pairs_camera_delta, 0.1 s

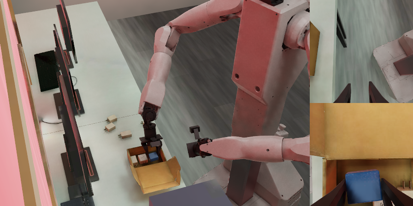R -9 254 1964, 12 96 25, -97 17 -20, 46. L 184 220 1920, -16 15 97, 97 -17 19, 23. Base. Head -44 60. Camera 1548, 0 -76 -65

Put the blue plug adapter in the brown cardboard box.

R: position x=-1 y=+16 z=+10 rotation rx=+0.0 ry=-0.6 rz=-0.1 grip=-6 | L: position x=+0 y=+0 z=+0 rotation rx=+0.0 ry=+0.0 rz=+0.0 grip=+1 | base forward=+0 left=+0 turn_left=+0.0
